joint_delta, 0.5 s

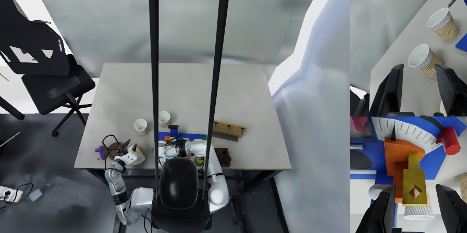R joints -107 -5 98 10 -19 16 68, 298 89 85, 51 -2 -86, 2 100 -1, 40. L joints 7 22 40 -29 7 -3 -58, 270 234 153, 93 -31 -18, -34 -64 -69, 35. Camera -117 3 1061, 51 3 -86, 3 -100 -2

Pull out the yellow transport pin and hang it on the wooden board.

R525518520563493469470501 L500500500500500500500501
